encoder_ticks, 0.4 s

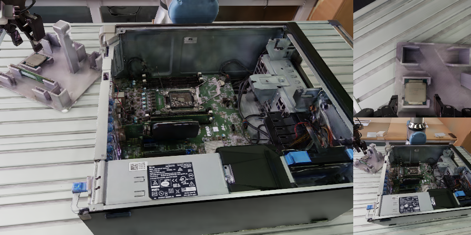R joints 2 -86 129 -133 -90 -58, 147 -410 70, 0 0 -100, 49 87 0, 58. Camera 752 -122 499, -62 12 -78, 12 99 7
2072,1070,3518,535,1019,1391,58

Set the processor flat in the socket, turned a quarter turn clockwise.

2069,1111,3545,468,1019,1394,58
